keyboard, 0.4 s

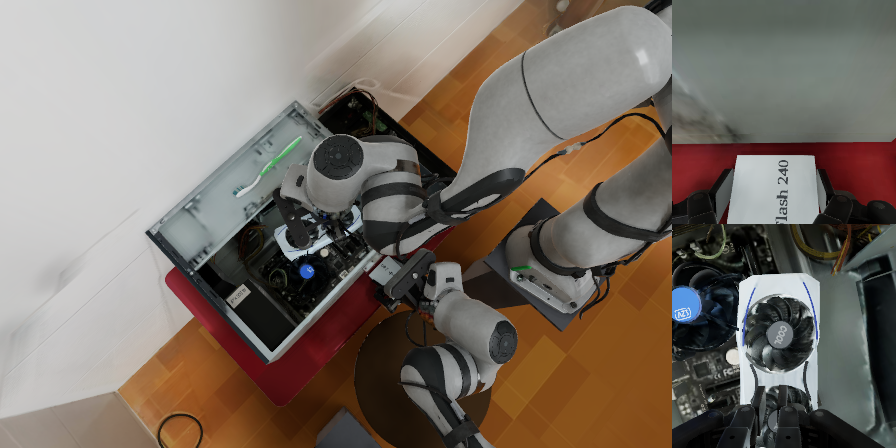R -26 891 238, -9 100 -1, -45 -3 89, 15. L 119 987 143, -46 76 46, 71 1 70, 71. Camera 997, 0 97 26, 100 0 0

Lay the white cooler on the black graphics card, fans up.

R> a3 f5 s2 i2 q1 j1 z68 L> d5 r9 s5 z15
